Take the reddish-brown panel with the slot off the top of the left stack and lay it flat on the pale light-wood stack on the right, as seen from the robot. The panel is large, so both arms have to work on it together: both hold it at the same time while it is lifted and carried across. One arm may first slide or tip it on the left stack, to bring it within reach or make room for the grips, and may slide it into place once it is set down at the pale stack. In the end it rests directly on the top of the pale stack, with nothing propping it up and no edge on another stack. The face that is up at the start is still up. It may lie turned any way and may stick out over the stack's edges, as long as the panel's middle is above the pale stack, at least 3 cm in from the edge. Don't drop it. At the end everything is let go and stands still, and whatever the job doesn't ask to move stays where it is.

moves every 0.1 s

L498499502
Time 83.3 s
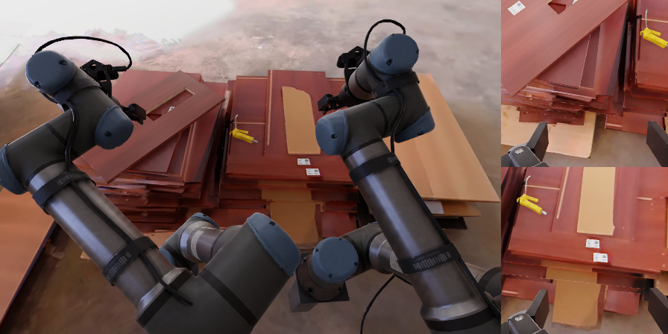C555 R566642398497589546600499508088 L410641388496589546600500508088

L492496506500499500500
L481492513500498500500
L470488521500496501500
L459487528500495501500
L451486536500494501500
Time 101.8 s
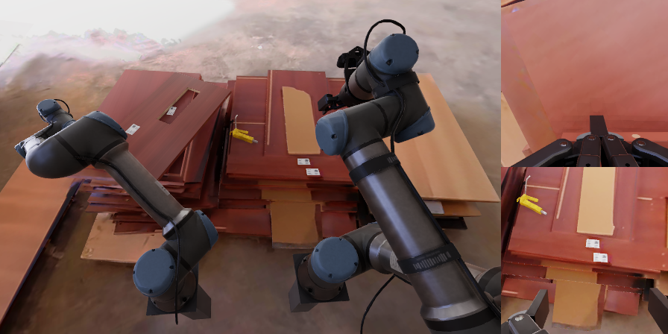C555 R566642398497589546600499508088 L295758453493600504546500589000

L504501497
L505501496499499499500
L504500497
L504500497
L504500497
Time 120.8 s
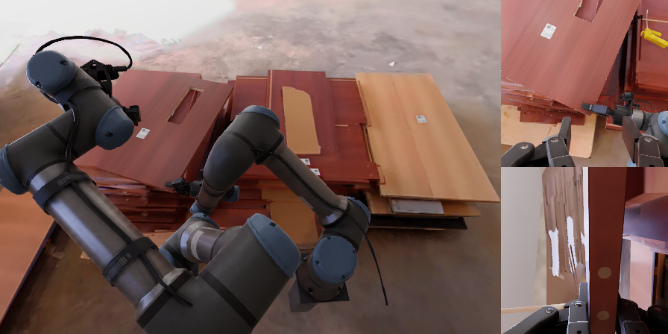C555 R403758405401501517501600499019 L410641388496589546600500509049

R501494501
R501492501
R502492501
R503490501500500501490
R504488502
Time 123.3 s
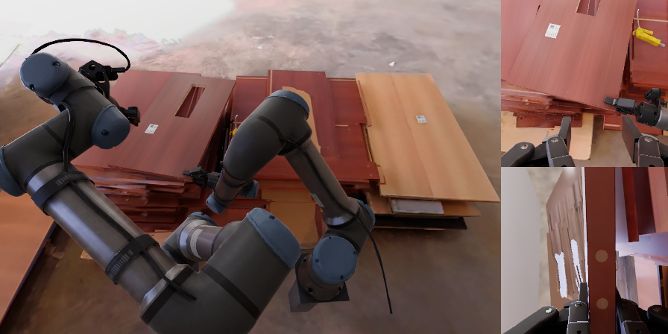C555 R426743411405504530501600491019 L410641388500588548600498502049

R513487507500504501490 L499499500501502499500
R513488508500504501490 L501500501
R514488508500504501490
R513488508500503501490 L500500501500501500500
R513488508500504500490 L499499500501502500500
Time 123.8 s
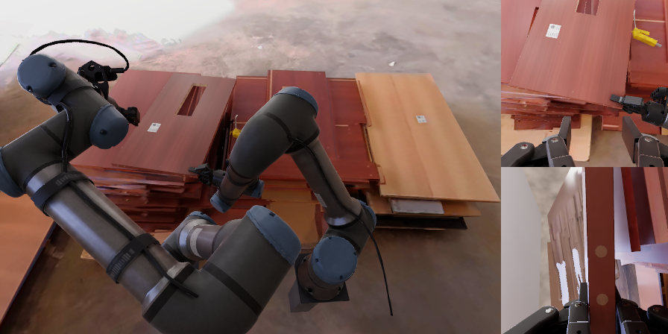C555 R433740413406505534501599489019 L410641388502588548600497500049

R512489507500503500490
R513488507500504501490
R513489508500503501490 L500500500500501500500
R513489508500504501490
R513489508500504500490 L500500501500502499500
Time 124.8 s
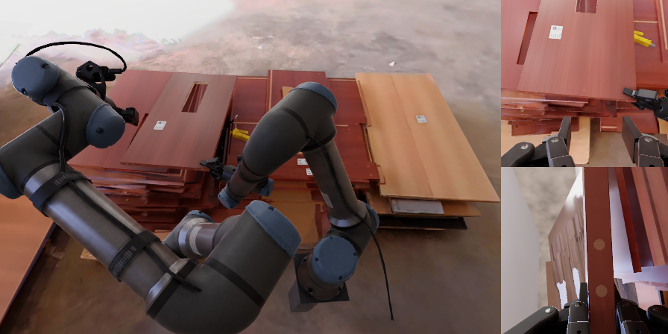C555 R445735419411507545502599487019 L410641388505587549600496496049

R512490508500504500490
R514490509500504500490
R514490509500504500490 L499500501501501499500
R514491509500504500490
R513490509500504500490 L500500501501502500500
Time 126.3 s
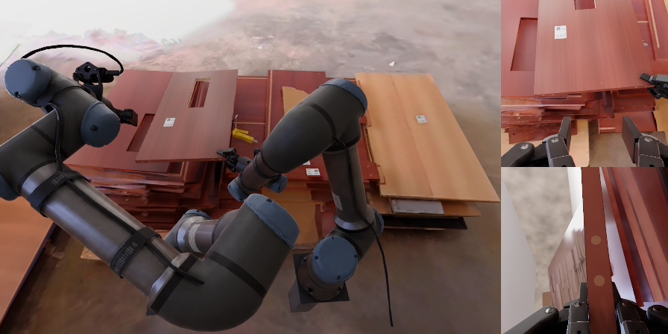C555 R464729428420513559503599484019 L410641389510586551599495489049

R513492509501504500490
R512492509501504500490 L500500501500501500500
R513491510500504500490 L500500501500502500500
R513491510500504500490
R514491511500504500490 L500499500501502500500
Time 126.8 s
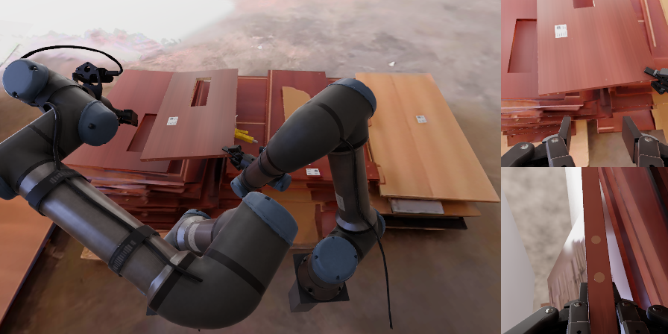C555 R470728432424514564504598483019 L410641389511586550599494487049

R513491511501504500490
R513491511501504500490 L500500500501502499500
R512491510501504499490
R512491510501504499490
R512491510501504500490 L500499500500501500500
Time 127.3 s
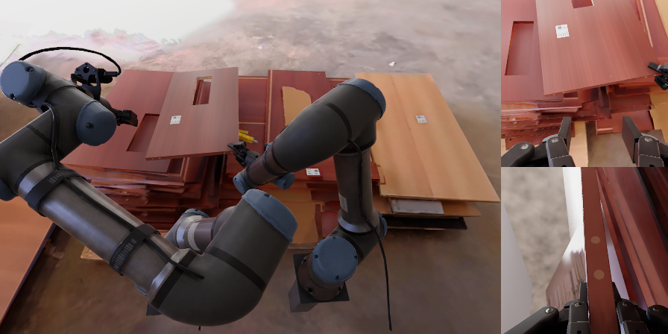C555 R476726435429516568505598482019 L410641389513585551599494485049

R513491511501504500490
R513491512501504500490 L500500501500502500500
R513491512501504499490
R513491512501504500490 L500500501501502500500
R513490512501504500490
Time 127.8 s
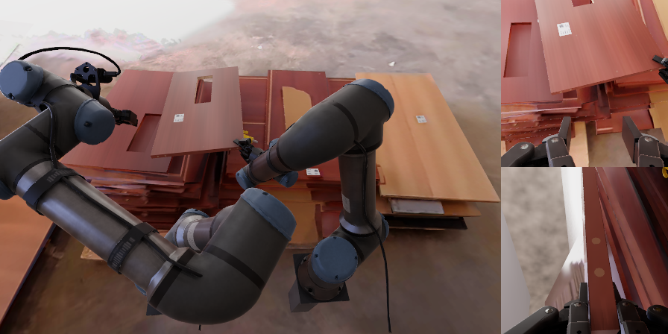C555 R483725440433517572506598482019 L410641389514585551598494483049

R511491511501503500490 L500500500501502499500
R511491511501503500490
R511491511501503500490
R512491512501504500490 L500500500500501500500
R512491512501504499490
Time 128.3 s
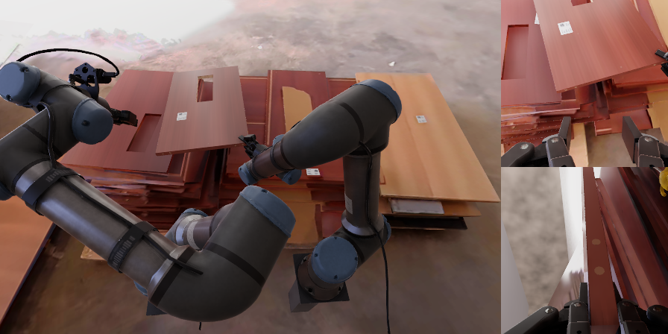C555 R488723444437519575506598481019 L410641389516584551598493481049

R512491513501504499490 L500500500500502500500
R512490513501504499490
R513491513501504500490 L500499500501502499500
R512491511501503500490
R512492511501503500490 L500500500501502499500
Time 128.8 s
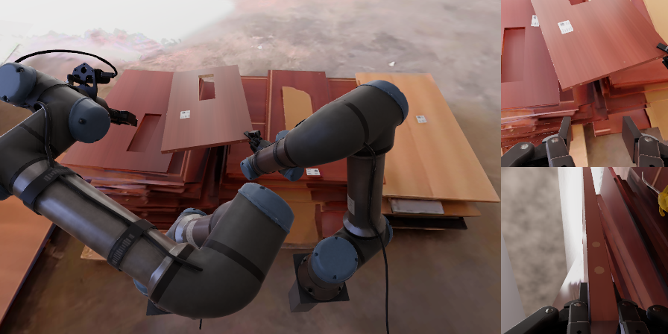C555 R494722448442520579507598480019 L410641389518584552597492478049

R511492511501503499490
R512492513501504499490
R512491513501504499490 L500499501500501500500
R512491513501504500490
R512491513502503500490 L500500500500502500500
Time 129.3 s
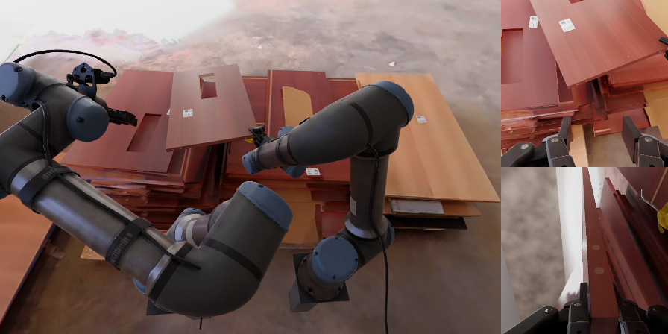C555 R500720453446521582508598480019 L410641389519584551597492476049

R513492513501503499490 L500501500501502500500
R511493512501503499490
R510493511501503499490 L500500500501502499500
R511492513502503500490
R512492514501503499490
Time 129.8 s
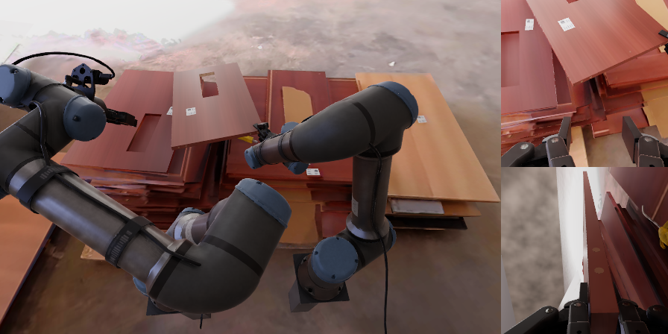C555 R505719457450522584509598480019 L410641389521583552596492474049

R512493514501503499490 L500500501500501500500
R511493513501503499490
R512493513501504500490 L501500501500502500500
R512493513501504500490
R511493512501503499490 L501500500501502499500
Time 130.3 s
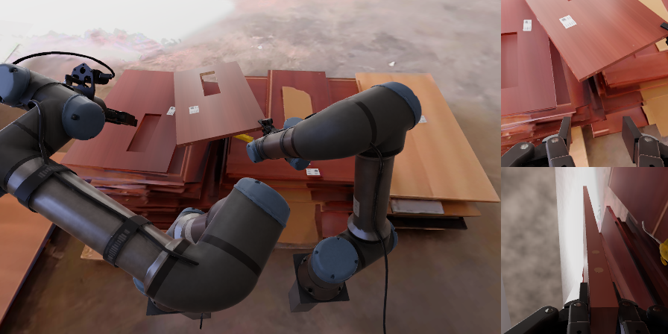C555 R511718462455523586509597479019 L411641389522583551596492472049

R511493513501503499490
R511493513501503499490 L500500500501502499500
R511494514501503500490
R511493514502502499490
R511493514501502499490 L500500500500501500500
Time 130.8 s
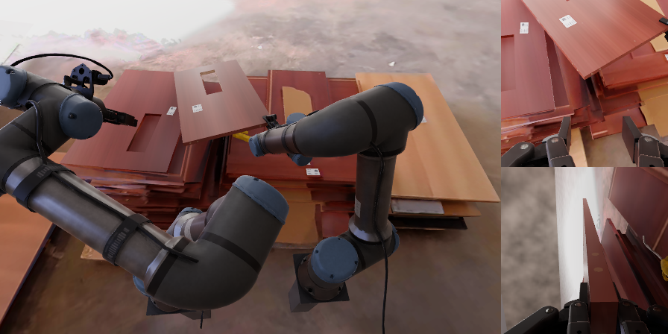C555 R516717468459523588511597479019 L411641389524582552595491470049

R511492514501503499490
R511493514501503500490 L500500500500502500500
R510494513502503500490
R510493513502502499490 L500500500501502499500
R510493514501502499490
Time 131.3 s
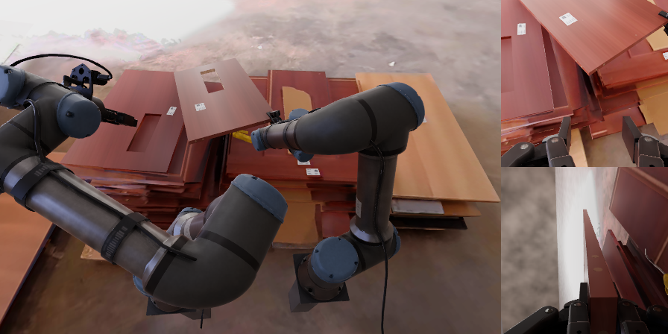C555 R521715473463524590512597479019 L411641389526582551594491467049

R511492515501502499490 L500500500501502499500
R510494515501503499490 L500500501
R510493514502503499490
R510493515501503499490 L500500500500501500500
R511492514
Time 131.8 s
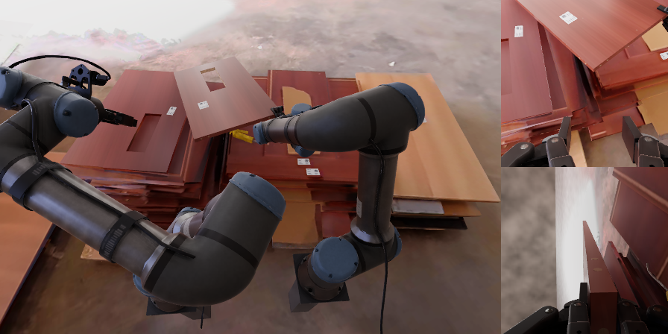C555 R526714478467524591513597479019 L411641389527581551593490466049

R510493514501502500490 L500500500500502500500
R510493513
R510494514502502499490 L500500501501502500500
R510492515
R510493515501502499490 L500500500501502499500
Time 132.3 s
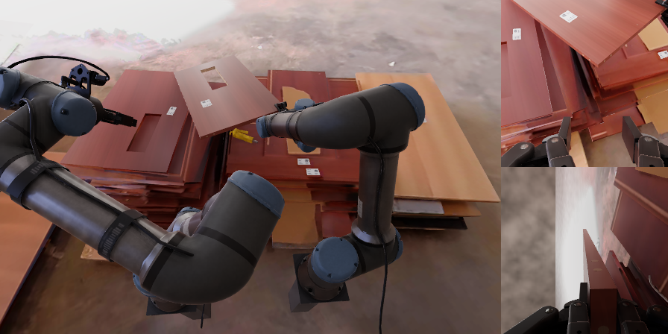C555 R530713483469524592513597479019 L411641390528581552593491463049

R510493515501502499490
R510493515501503499490 L500500500500502499500
R510493515502502499490
R509493514
R509493514502501499490 L500500500500501500500
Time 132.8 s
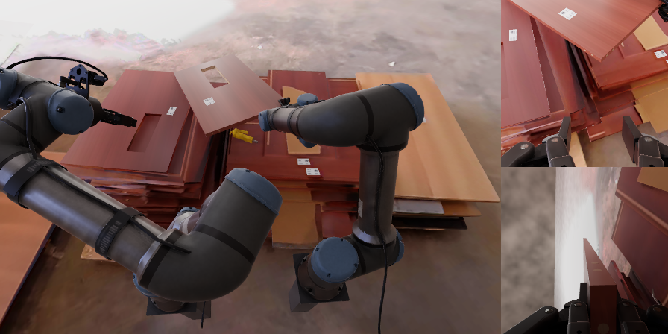C555 R535712489472524593514597479019 L411641390530580551592490462049

R509493515 L501500500501502500500
R509493516501502499490
R509493516 L500500500501502499500
R509492516501502499490
R509492516
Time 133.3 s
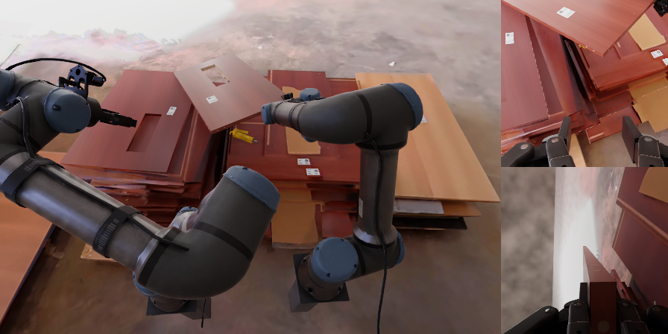C555 R539711496475525594516596479019 L411641390532580551591489459049

R509493515502502499490 L500500500500501500500
R508493514
R508493514 L500500500500502500500
R508492516
R508493516501501499490 L500500500501502500500
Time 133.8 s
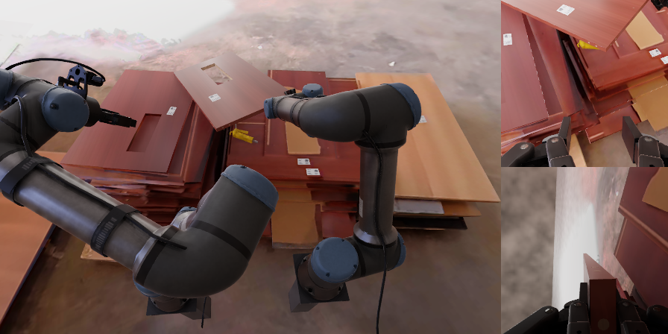C555 R543710501477524594516596479019 L411641390533580550590489457049

R508493516 L501500500
R508493516 L501500501501502499500
R508492516502501500490
R508492516
R507492515 L500500500500501500500
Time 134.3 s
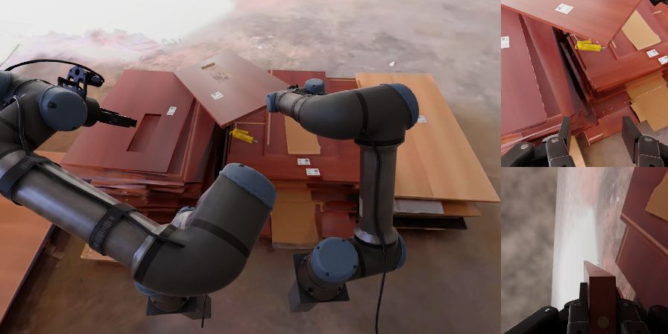C555 R547709508478524595517596479019 L411641390535579551589489455049

R507493515501500499490 L500500502500502500500
R507493515 L499500505
R508493516 L499501507501502499500
R508493517502500499490 L499500507
R507492517 L500500507501502500500
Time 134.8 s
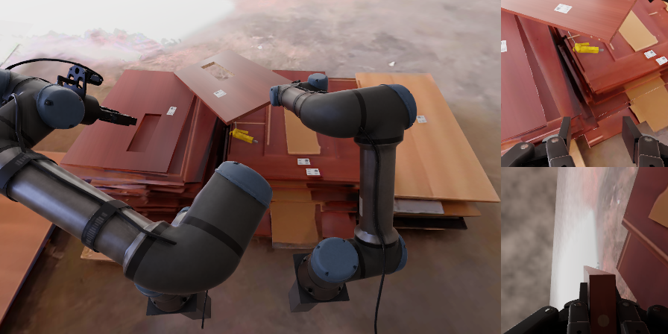C555 R550709513479525595518596479019 L411641392537578550587489453049

R507492516 L500500507500502500500
R505493513 L499501506
R503494508 L499501509
R501494504 L499500513501501500500
R501494502 L499500516
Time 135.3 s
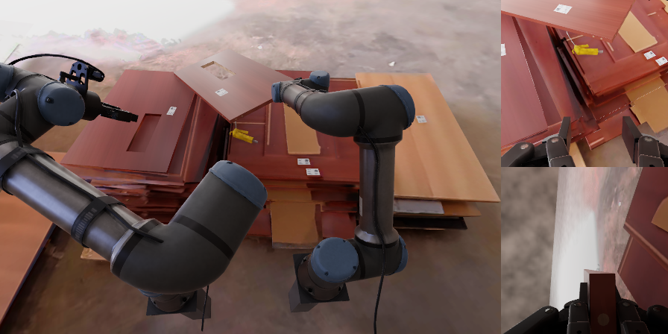C555 R552708517479524595519596480019 L410641396538578550586489451049

R501494502 L498500516501502500500
R501494502 L499501516
R502494502 L499501517500502499500
R502494502 L499501517
R502495502 L498500516500502499500
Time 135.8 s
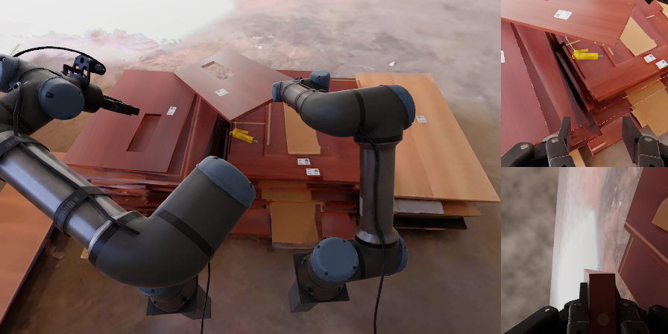C555 R552708518479524595519596480019 L410641404540577549585488449049

R503495501 L499500515
R504495501 L499500515501502500500
R504495500 L499501516
R504495499 L498501517
R504495499 L498501517500501500500
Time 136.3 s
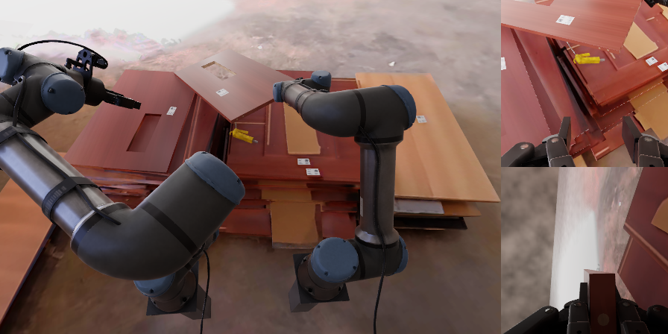C555 R553708517479524595519596480019 L409642411542577549584488447049

R504494499 L499500517
R504494499 L499500516501502500500
R504494499 L499500515
R504494499 L498501515501502499500
R504493500 L499501516
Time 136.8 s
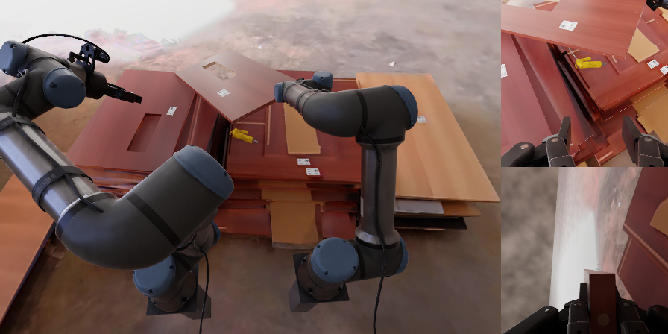C555 R554708517479524595519596480019 L409642417543576548583488445049

R505493499 L499501517
R505493499 L499500517500501500500
R505494499 L499500517
R504494499 L499500517501502500500
R504494499 L499501516
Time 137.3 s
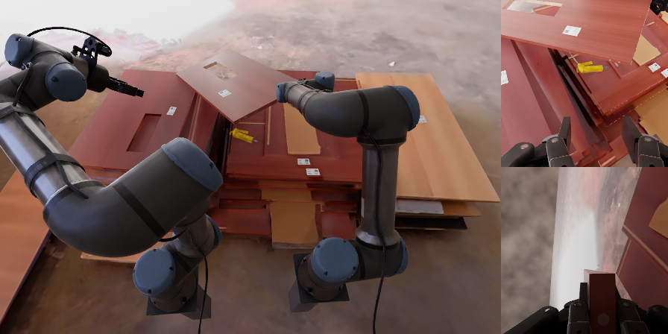C555 R556708516479524595519596480019 L408642426545576548581488443049

R504494499 L498501515501502500500
R504494499 L499501515
R504494499 L499500516500502499500
R505493499 L499500517
R505493499 L498501517
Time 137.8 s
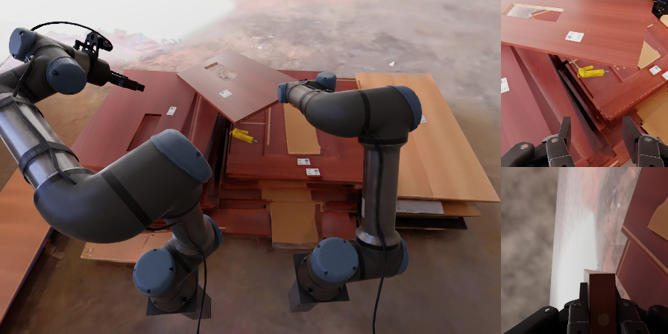C555 R558708515479524595519596480019 L408642433546575547580488441049

R505493499 L499501516501501500500
R504494499 L499501516
R504494499 L499500516501502500500
R504494499 L499501515
R504494499 L499501515500502500500
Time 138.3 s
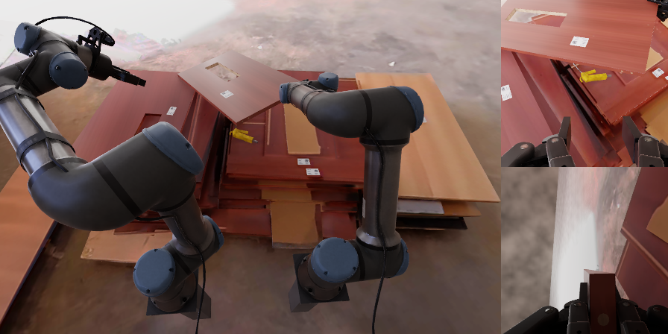C555 R559708514479524595519596480019 L407643439547575547579488439049

R504494499 L499501516
R505494499 L498500517500502500500
R505493499 L498501517
R505493499 L499501516501502499500
R504494499 L500501517
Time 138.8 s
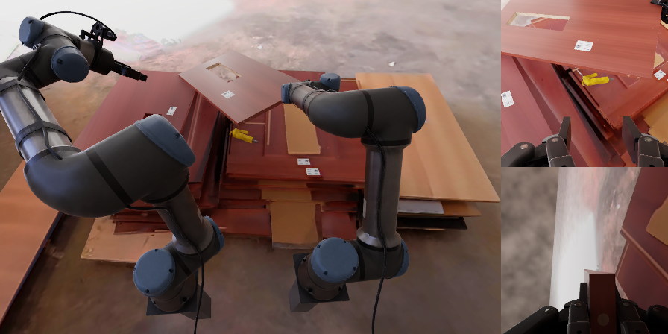C555 R561708513479524595519596480019 L407643447549574546577488437049

R504494499 L499501516
R504494499 L499501515500501500500
R504493499 L499501514
R504494499 L499501513500502500500
R504494500 L499501512
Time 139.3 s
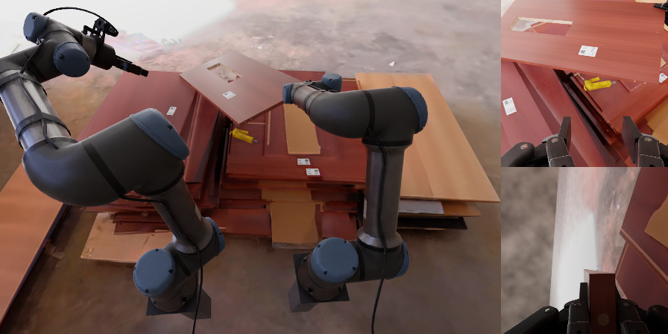C555 R562708513479524595519596480019 L406643453550574545576488436049

R503494500 L499501510
R503494500 L500501509
R503494500 L499501508501501500500
R503494500 L499500508
R502493500 L499500507
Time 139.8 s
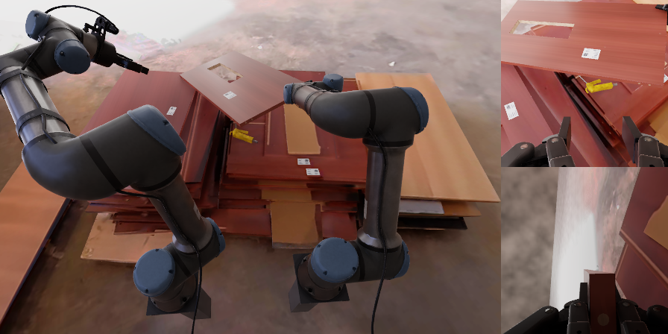C555 R563708512479524595519596480019 L406644457551573545575488435049

R502494500 L500500507
R502494500 L500500506
R502494500 L500500506
R502494500 L499501505500501499500
R502494500 L499501504
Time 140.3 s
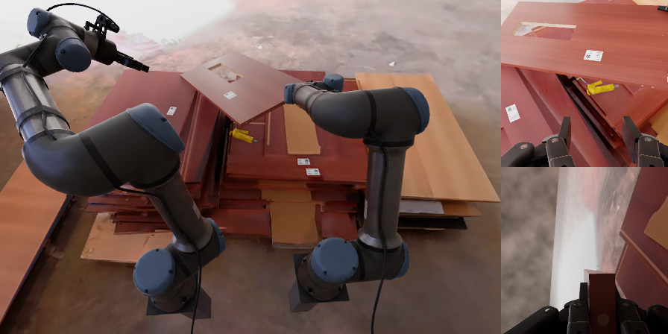C555 R563708512479524595519596480019 L406644460551573545574488434049

R502495500 L500501503
R501496500 L500500503
R501497500 L500500504
R501498501 L499500504
R501497501 L499501503
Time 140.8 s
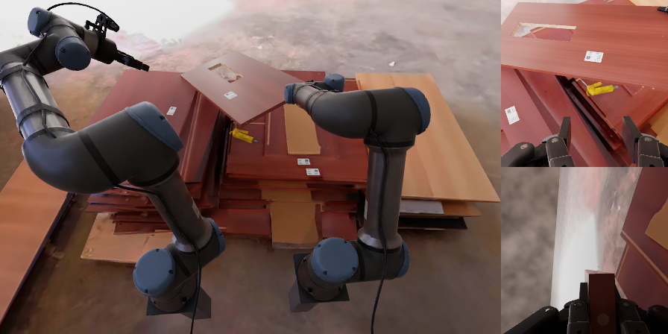C555 R564707512479524595519596480019 L406644461552573545574487434049

R501498501 L500501503
R501498500 L500500503
R501498500 L500500503
R501498500 L499500503
R500498501 L500501503
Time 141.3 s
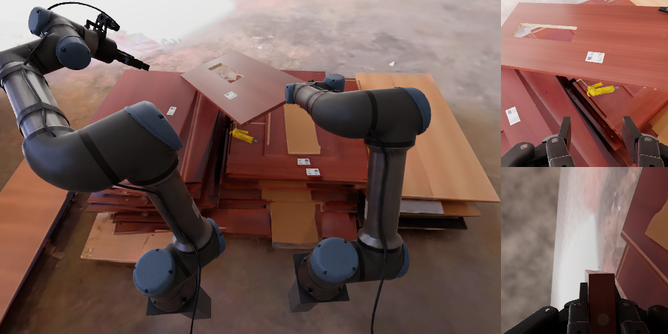C555 R564707512479523595519596480019 L406644462552573545574487434049

R501498500 L500500504
L500501503500501500500
hold
hold
hold
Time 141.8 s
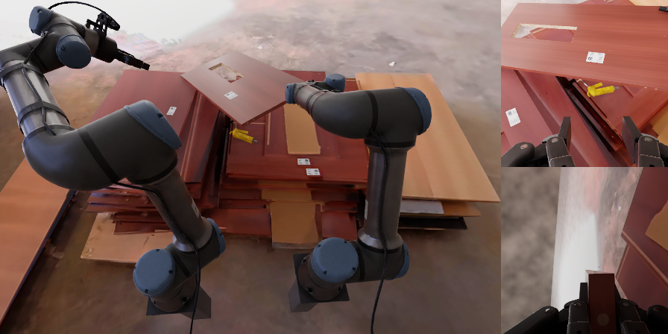C555 R564707511479523595519596481019 L406644463552573544574487433049

hold
L502501501500500499500
L507503505500501495500
L516506510499502490500
L524510516497502484500
L530511521496502479500
L533513526495502474500
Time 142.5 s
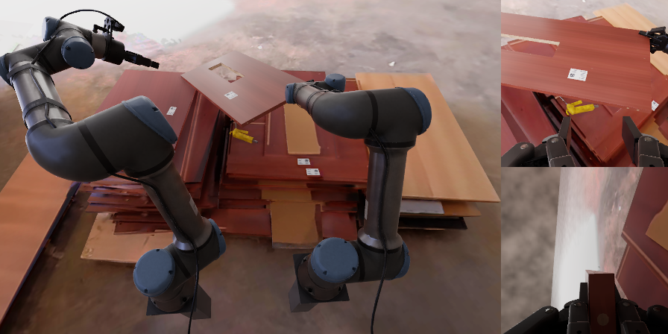C555 R564707511479523595519596481019 L413647468565563541569473433049

L535513532495501471500
L535513537493499468500
L532514543492496466500
L527516549490493464500
L520521555489490463500
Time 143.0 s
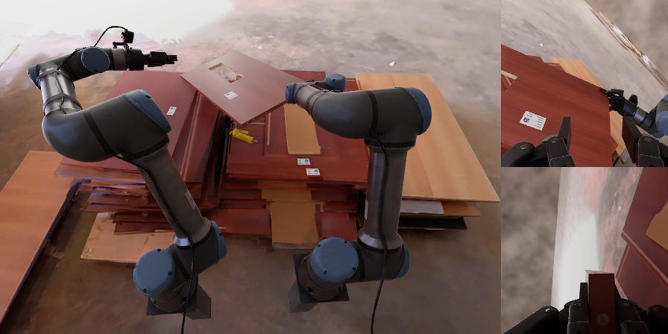C555 R564707511479523595519596481019 L429654488589523540544432442049

L513528560486488464500
L505537564485485465500
L499548566483483467500
L493560565482480470500
L490572563480479474500
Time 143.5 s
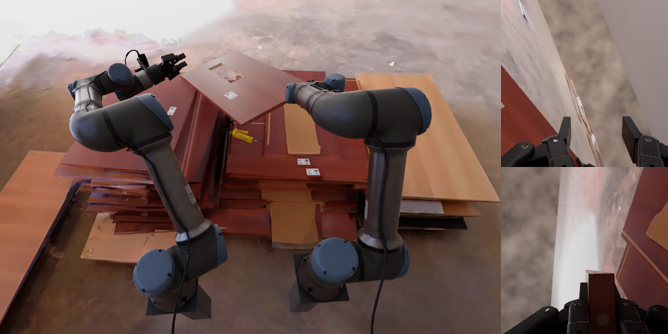C555 R564707511479523595519596481019 L430674517578490562511405471049

L487583557479479477500
L486590550479479481500
L486595541479480484500
L487594532480481488500
L489590522481483491500
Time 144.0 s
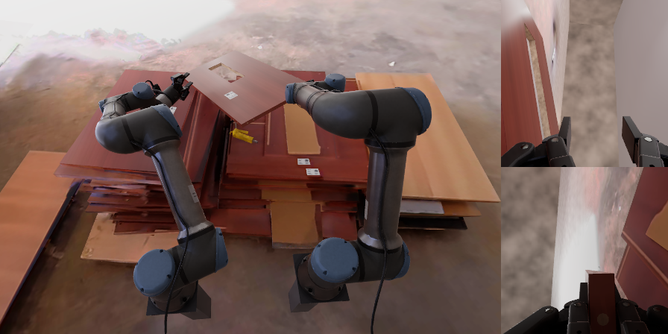C555 R564707511479523595519596481019 L423715537552497586488401503049

L491580514483486494500
L494568508486489495500
L495551504489492497500
L498532502493495498500
L499514501497498500500
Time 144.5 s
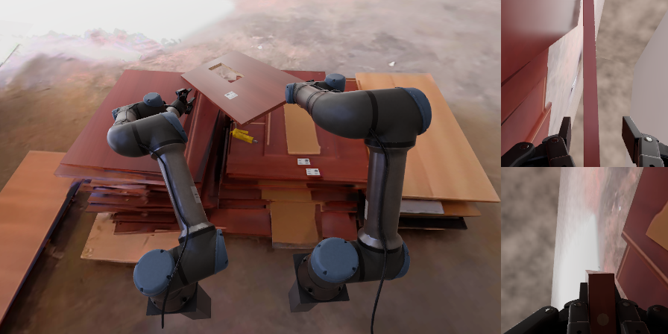C555 R564706512479523595519596481019 L421740540539510592481404519049

L501504500
hold
hold
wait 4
L504500505
L508499509
